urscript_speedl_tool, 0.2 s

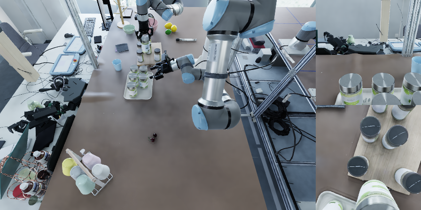R -112 766 1163, 0 100 0, 94 0 34, 66. L -68 839 868, -91 42 3, 3 0 100, 86. Camera 1018, -1 82 57, 100 1 0

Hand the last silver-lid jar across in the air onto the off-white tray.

speedl(in_tool([-0.151, -0.083, 0.032, 0.01, 0.00, 0.75]), a=5) # right
rq_move(182) # right
speedl(in_tool([0.000, 0.000, 0.000, 0.00, 0.00, 0.00]), a=5) # left
rq_move(4) # left
